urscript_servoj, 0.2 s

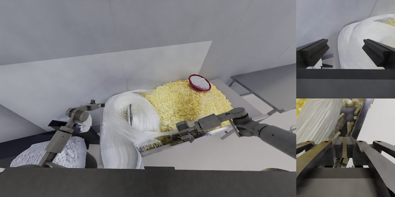R joints 140 -77 -14 76 -147 82 155, 478 -364 86, 37 -41 -84, -77 -63 -3, 8. L joints 77 95 -96 -91 10 56 -17, 698 467 258, 74 -1 -68, 0 -100 1, 74. Torso joints 177. Base. Camera 109 3 989, 67 1 -74, 1 -100 0
servoj([2.4494, -1.3423, -0.2448, 1.3330, -2.5570, 1.4368, 2.6999]) # right
rq_move(226) # right
servoj([1.3355, 1.6625, -1.6756, -1.5906, 0.1726, 0.9761, -0.2900]) # left
rq_move(0) # left
set_torso([0.177])
set_base([0.000, 0.000, 0.0000])

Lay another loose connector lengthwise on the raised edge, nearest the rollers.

servoj([2.4240, -1.3266, -0.1906, 1.3062, -2.5588, 1.4398, 2.7029]) # right
rq_move(251) # right
set_base([0.000, 0.000, -0.0005])
